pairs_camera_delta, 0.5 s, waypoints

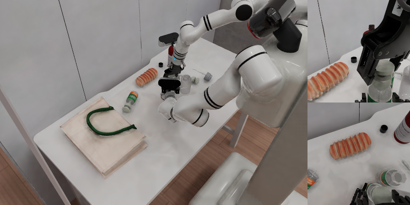R 88 -131 1298, -15 45 88, 88 -34 32, 52. L 87 -79 1347, 7 -37 93, 100 6 -5, 54. Camera 974, 0 -68 -73

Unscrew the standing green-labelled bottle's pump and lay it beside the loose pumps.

R: position x=+1 y=-1 z=+2 rotation rx=+0.1 ry=+0.0 rz=+0.0 grip=-7 | L: rotation rx=-0.1 ry=-0.1 rz=-0.1 grip=-6
